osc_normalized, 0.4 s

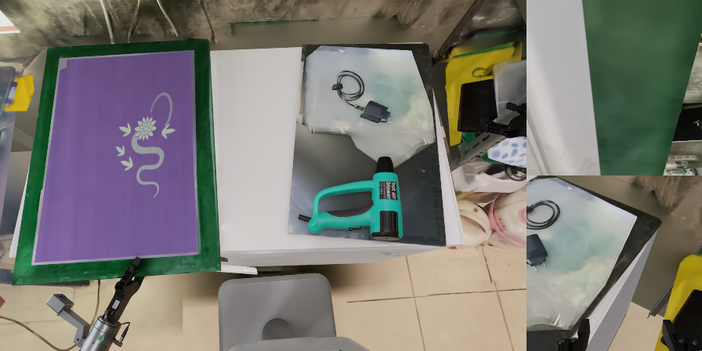R 528 -534 161, 73 30 -61, 42 -91 5, 70. L 254 342 13, 89 -46 0, 1 1 100, 34. Camera 184 43 854, 32 -2 -95, -7 -100 0

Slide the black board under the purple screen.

[0.000, 0.000, 0.000, 0.000, 0.000, 0.000, -1.00, -0.018, -0.006, 0.083, -0.037, -0.001, -0.001, 1.00]
